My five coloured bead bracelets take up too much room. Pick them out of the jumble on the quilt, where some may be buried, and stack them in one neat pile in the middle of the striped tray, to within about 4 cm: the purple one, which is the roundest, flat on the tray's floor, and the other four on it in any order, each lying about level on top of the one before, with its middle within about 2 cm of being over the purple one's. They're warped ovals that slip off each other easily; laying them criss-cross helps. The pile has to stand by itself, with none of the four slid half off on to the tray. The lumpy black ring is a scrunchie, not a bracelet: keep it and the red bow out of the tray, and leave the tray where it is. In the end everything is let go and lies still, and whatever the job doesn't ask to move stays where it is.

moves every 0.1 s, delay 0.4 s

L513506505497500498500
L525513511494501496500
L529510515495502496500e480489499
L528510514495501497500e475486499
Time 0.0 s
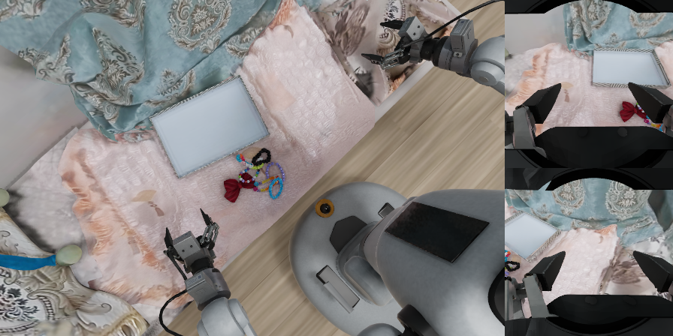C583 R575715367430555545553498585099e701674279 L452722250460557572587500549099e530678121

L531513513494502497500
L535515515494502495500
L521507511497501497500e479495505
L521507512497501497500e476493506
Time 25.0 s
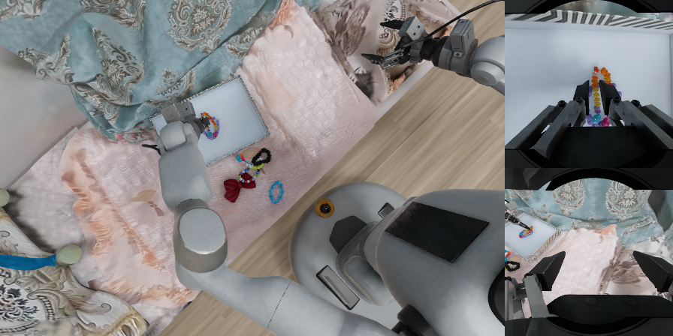C583 R575715367430555545553498585099e701674279 L457780329509590543590475535018e475654233

L499482493
L498469491
L501462492
L503474497
L504491500
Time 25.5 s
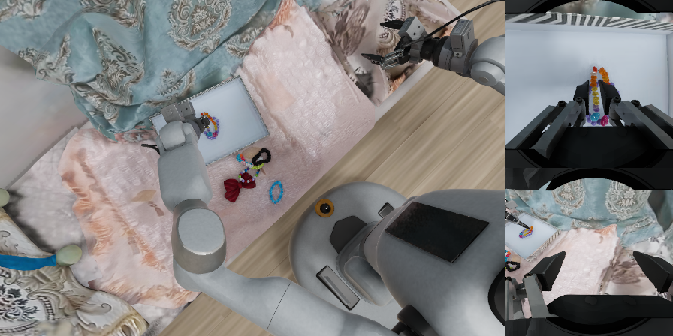C583 R575715367430555545553498585099e701674279 L456777329509590543590475534018e474652232

L505502498
L502502498
L501501499
hold
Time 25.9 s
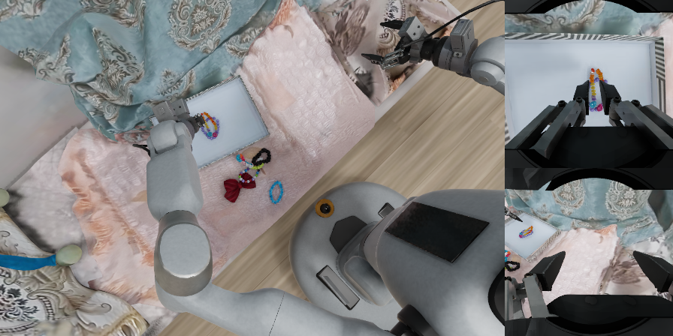C583 R575715367430555545553498585099e701674279 L455766327509590543590475534018e469643227

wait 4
L507493488500502501500
L514485476500504501500
L523486471500508503500
L530493473500513504500
L530498477500513503500
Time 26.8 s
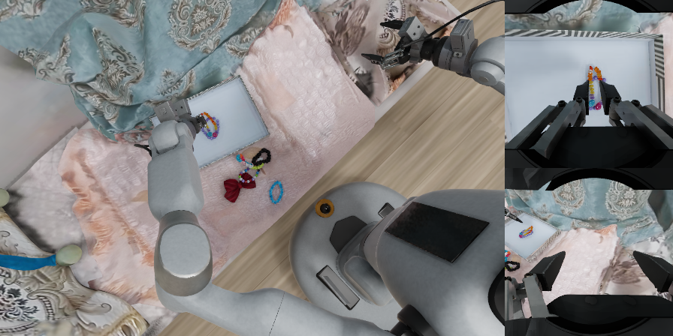C583 R575715367430555545553498585099e701674279 L456766327509590543590475534018e469643227

L527499476501512504500
L528499475501512505500
L528500476500511504500
L528500477500512504500
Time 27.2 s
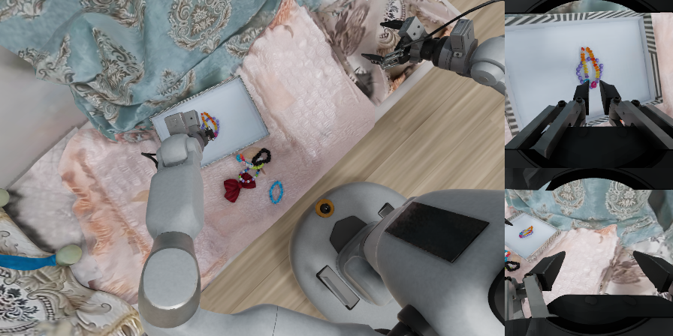C583 R575715367430555545553498585099e701674279 L463762316509590542595480523018e465635217

L528501476500513505500
L527502477500512504500
L528502477501512503500e497500485
L527503476501512504500e497502483
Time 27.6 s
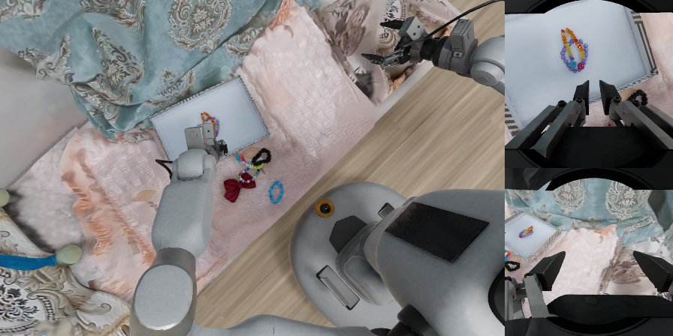C583 R575715367430555545553498585099e701674279 L472762306509591541599487507018e464631211

L527504478500511504500
L530503478500512504500
L529503476501512505500
L527504478500511504500
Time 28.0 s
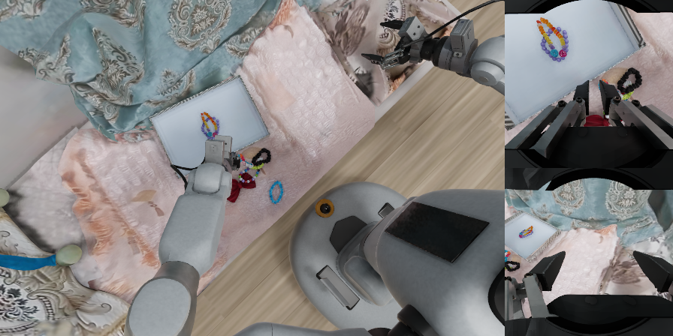C583 R575715367430555545553498585099e701674279 L481762297510591540599494490018e463629207

L528505478500512503500e499504492
L527504478501513505500e499506491
L527506477500510504500
L529506479500511503500
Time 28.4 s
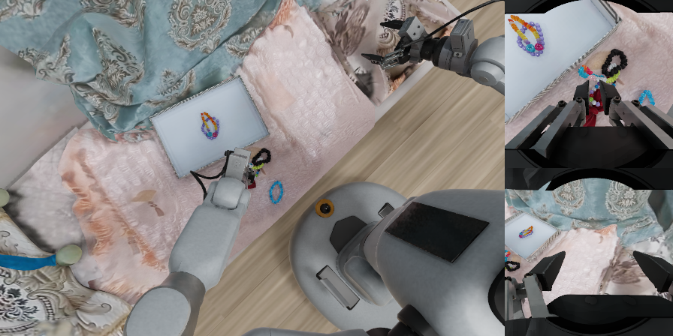C583 R575715367430555545553498585099e701674279 L490764290509591539597501476018e463628204

L525506480500511503500
L523506482500509503500
L519504486500507503500e500507498
L516505489500506502500e500507498
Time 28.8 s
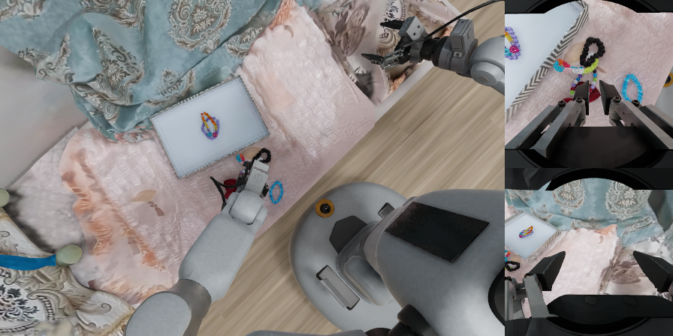C583 R575715367430555545553498585099e701674279 L501766280509592538591508459018e463630202

L513504492500505501500
L509504494500504501500
L508504495500504501500
L507504495500503501500
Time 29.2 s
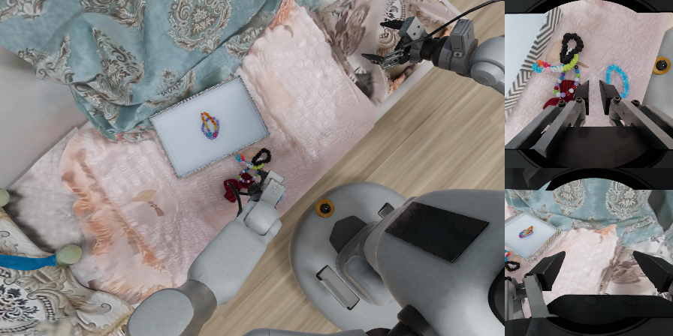C583 R575715367430555545553498585099e701674279 L508769274509592537585512448018e463631203

L507503496500503501500
L507503495500503501500
L507503496500503501500
L505502497
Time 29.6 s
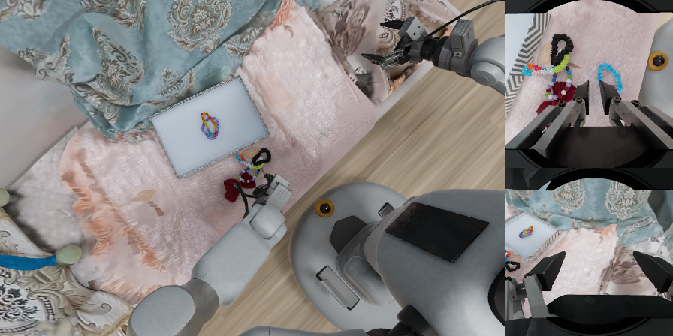C583 R575715367430555545553498585099e701674279 L512770272510593537582514444018e463632204

L502500499
hold
hold
L502510503
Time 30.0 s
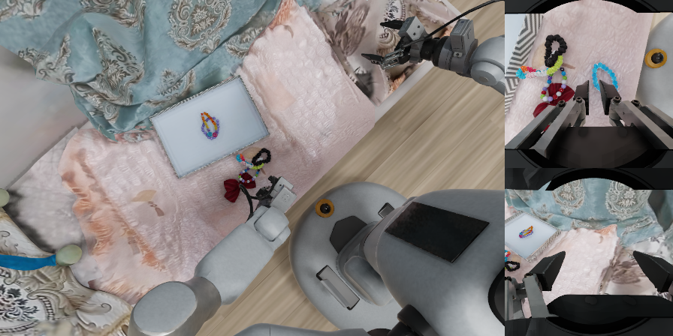C583 R575715367430555545553498585099e701674279 L514771271510593536579515441018e463633205

L503521507
L502524509
L499520509
L499514507
L499510505e501511500
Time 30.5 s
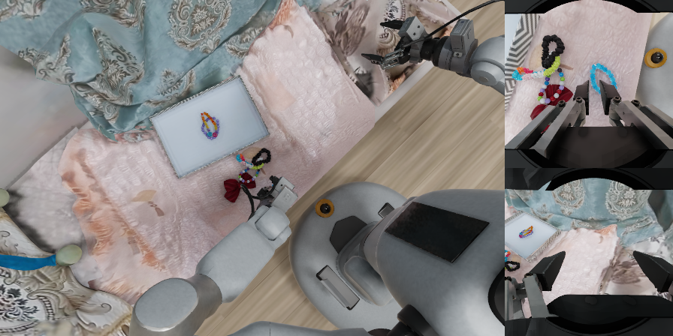C583 R575715367430555545553498585099e701674279 L515774271510593536579515440018e463635207

L500504503500499500494e500507497
L500502501500499500494
L500500501500500499491
L499500500500500500492
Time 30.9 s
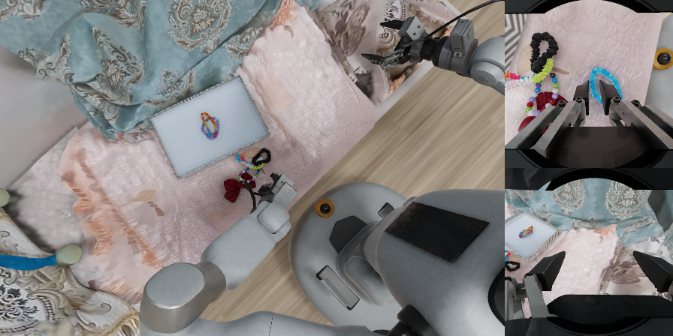C583 R575715367430555545553498585099e701674279 L515781274510593536579515440018e464641211

L498500500500500500494
L499500500500500500495
L499500500500500500495
L499500500500500500495
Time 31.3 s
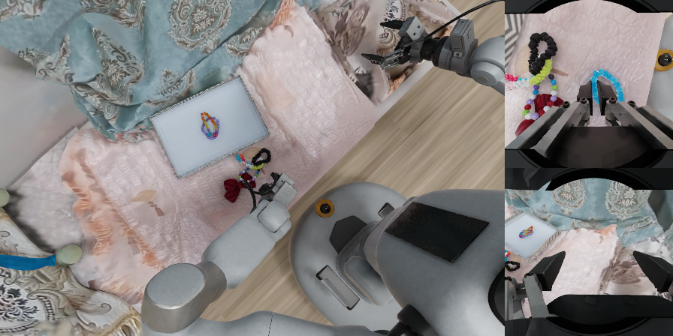C583 R575715367430555545553498585099e701674279 L516782274510593536579515441011e464643211

L499494500500500500504
L499488500
L501476500
L502468500
L502478501
L503492500
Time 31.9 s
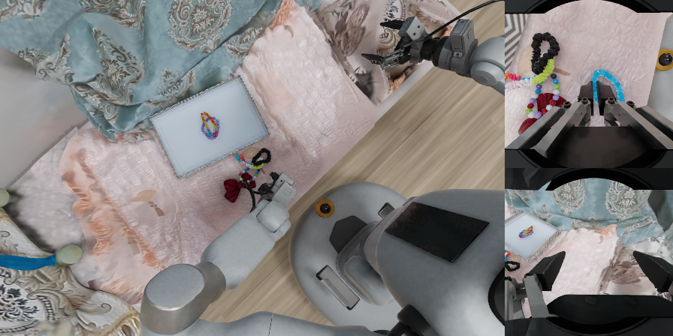C583 R575715367430555545553498585099e701674279 L515781274510593536579515441009e464642211

L502500498
hold
hold
hold
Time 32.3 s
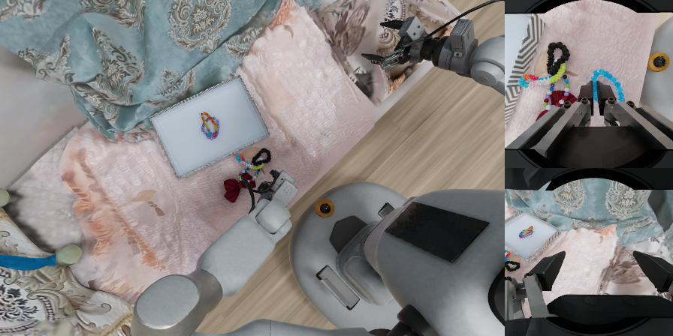C583 R575715367430555545553498585099e701674279 L515772275510593536579515441009e463635207

L491489508499493497500
L481478516498486495500
L471477527499484496500
L470486527499484496500
L475492521499488497500
L474495521499489497500
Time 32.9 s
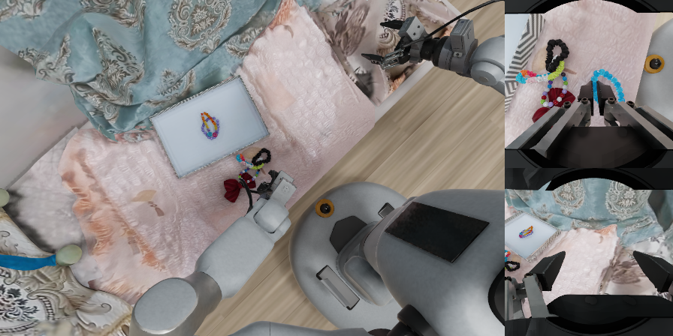C583 R575715367430555545553498585099e701674279 L513770275511593535583511446009e463634206

L472497524498487496500
L474498522499488497500
L474499522499488497500
L473501522498486496500e502500514
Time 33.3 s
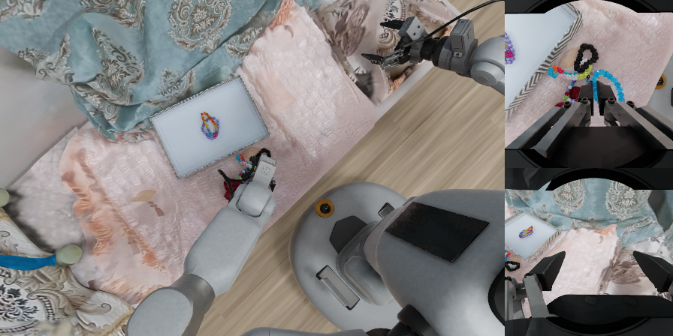C583 R575715367430555545553498585099e701674279 L505764283509593535592505462009e463632203

L474500522498489497500e502497515
L473500522499489497500
L470502523498486496500
L474502521498488497500
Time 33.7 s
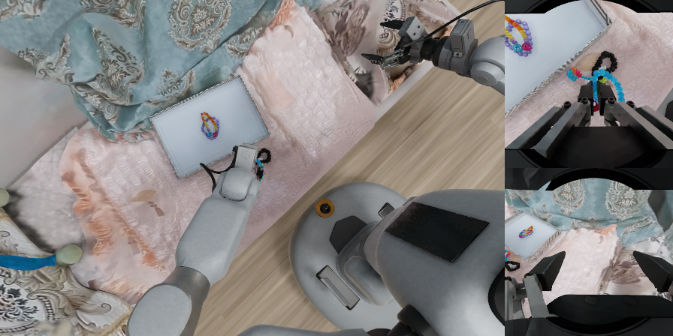C583 R575715367430555545553498585099e701674279 L496764291509594533598498478009e463633205

L473502522499488498500
L472504523498486496500e505502520
L474503520498489497500e505499521
L471503520499489498500
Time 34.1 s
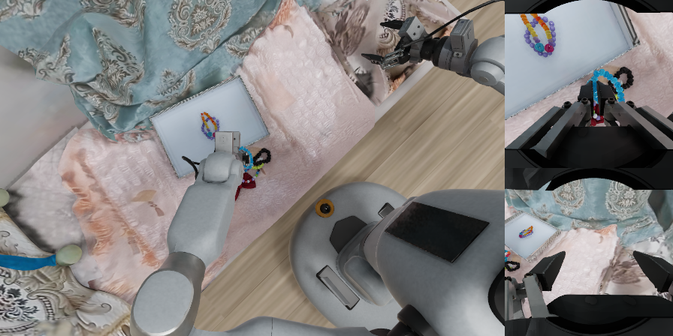C583 R575715367430555545553498585099e701674279 L485764300509594532600491498009e464634211

L472504519499488497500
L475504519498488497500
L483501513499493499500e506497517
L486501511500495500500e506495517
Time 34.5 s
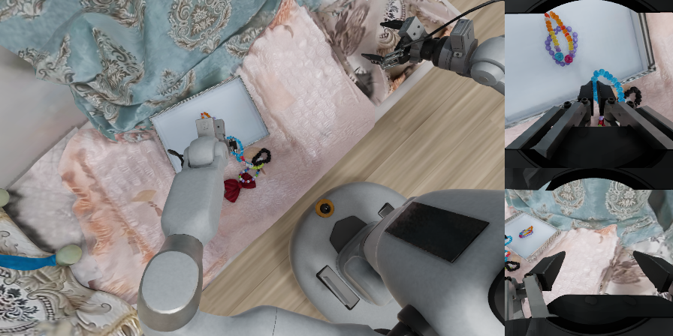C583 R575715367430555545553498585099e701674279 L478766307509595531598486513009e465635217

L486502509499495499500
L486502510499494499500
L488502509500495499500
L491501508500496499500e505496513
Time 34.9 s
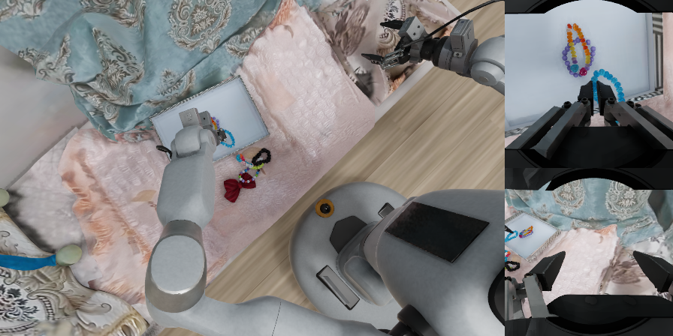C583 R575715367430555545553498585099e701674279 L470767313509595530594482528009e467638223

L492501506500496499500e506494515
L490500506500497500500
L490500506499497500500
L493501506499497500500
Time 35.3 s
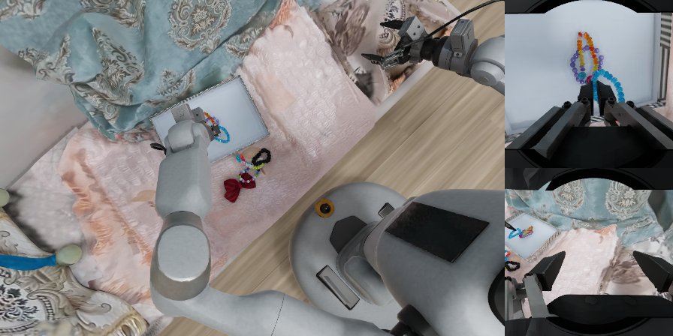C583 R575715367430555545553498585099e701674279 L466768316509595530592480535009e469638227

L496500505
L497500502e502497505
Le502496504
L499499502
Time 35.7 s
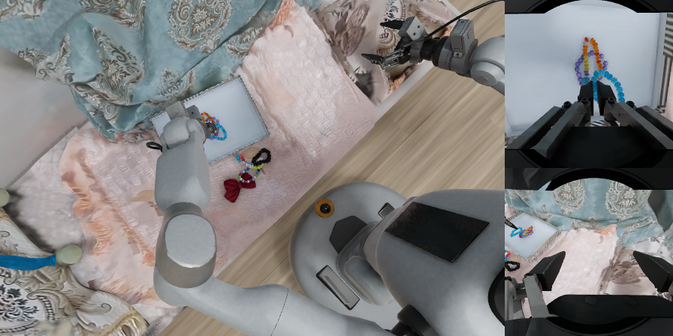C583 R575715367430555545553498585099e701674279 L463769318509595529590480538009e471637231

L498498502
L498498502
L499499501
hold
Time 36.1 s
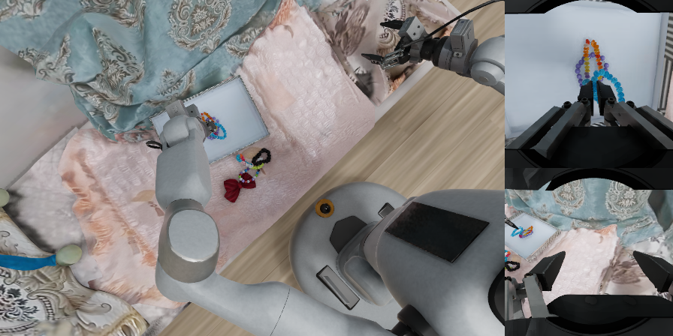C583 R575715367430555545553498585099e701674279 L463769319509595529589480540009e471637233

hold
L492502507
L485504513500500502500
L482509513499500503500
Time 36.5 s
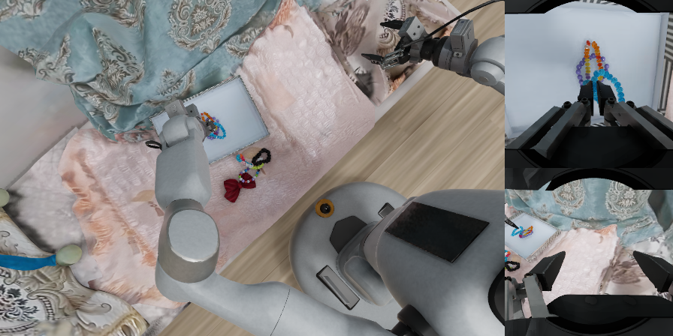C583 R575715367430555545553498585099e701674279 L462769319509595529589480540009e471637233

L485514510499500503500
L490516505
L495514501
L497510500
L499507500
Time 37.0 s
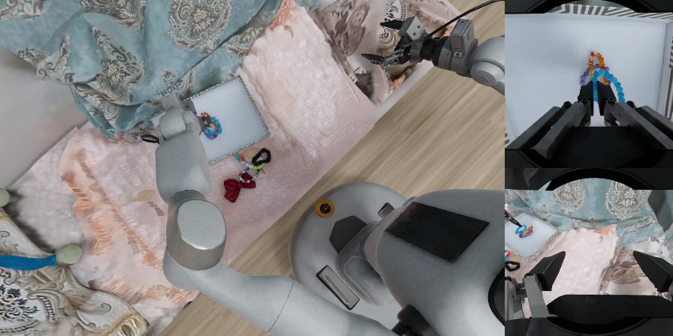C583 R575715367430555545553498585099e701674279 L458771323507596529590482539009e474641237

L499503500500500501514
Le502498504
Le502497504
L501500501500501500493
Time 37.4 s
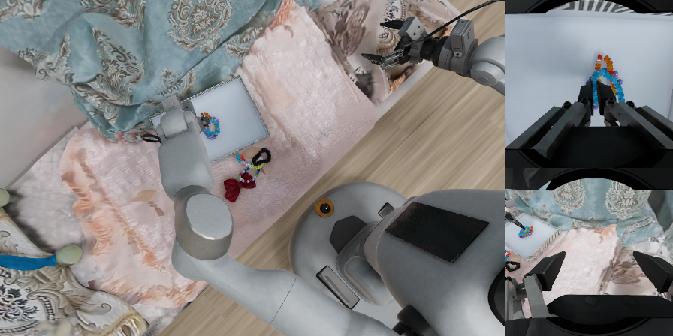C583 R575715367430555545553498585099e701674279 L457776324506596528590483540009e476645239

L501500501500500500491
L500500501500500500493
hold
hold
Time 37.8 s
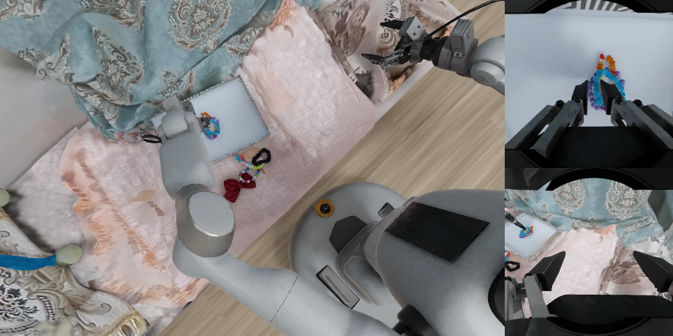C583 R575715367430555545553498585099e701674279 L456777324505596528590483540020e477645240

hold
hold
L500500500500500500506
L500500500500500500506
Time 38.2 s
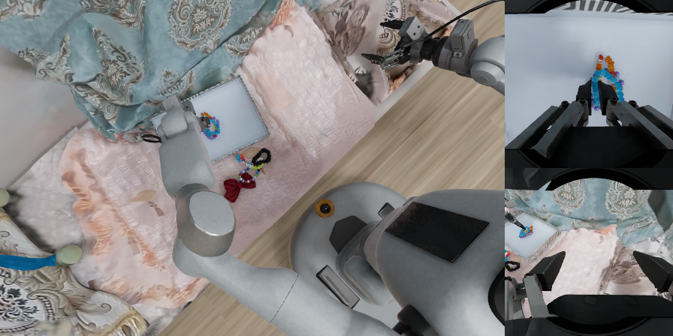C583 R575715367430555545553498585099e701674279 L456777324505596528590483540013e477645240

L500500500500500500505
hold
hold
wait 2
L500491497
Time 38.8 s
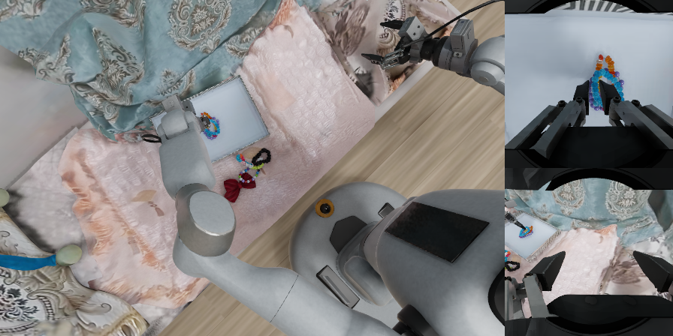C583 R575715367430555545553498585099e701674279 L456777324505596528590483540018e477645240

L499482495
L498467495
L500459496
L502473498
L503491499
L504502498
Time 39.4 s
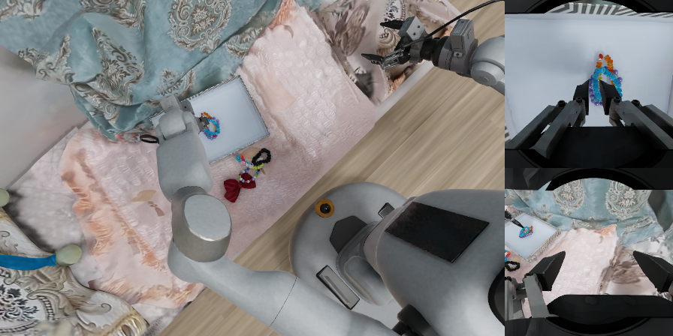C583 R575715367430555545553498585099e701674279 L456772323505596528590484540018e475641238

hold
hold
hold
hold
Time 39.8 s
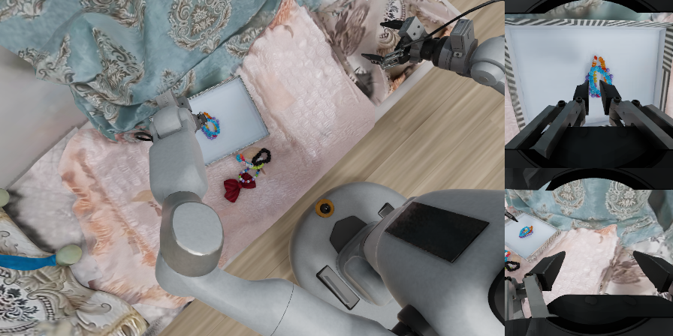C583 R575715367430555545553498585099e701674279 L456763322505596529590483539018e473633235

L507494487499498500500
L514488475498495501500
L514490482
L522496483499497500500
L522499477499494501500
L527499470498494501500e495484485
L530501470497494501500e496487488
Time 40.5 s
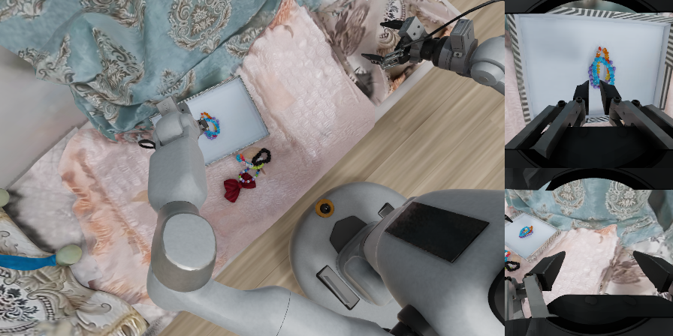C583 R575715367430555545553498585099e701674279 L456761317502596527589485544018e471630231

L528503470497493501500
L528504470497493501500
L528504471498493501500
L528505471498493501500e493509480
